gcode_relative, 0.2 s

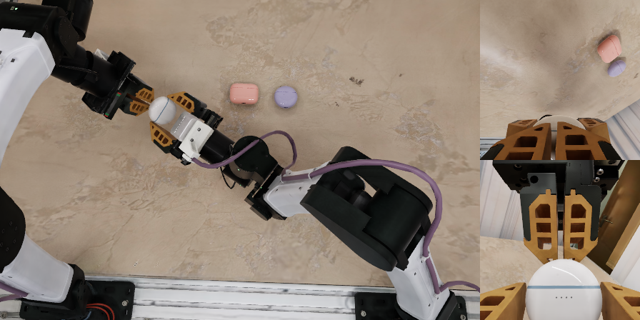R 318 154 144, 52 84 13, 76 -53 37, 49. L 332 186 155, 2 -55 -83, 77 -52 36, 0. Camera 18 16 802, 31 0 -95, 4 -100 1

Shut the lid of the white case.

T1 G91 G1 X-0.7 Y0.5 Z0.3 A0.0 B0.0 C0.0 S42.1
T2 G91 G1 X0.5 Y0.6 Z-0.5
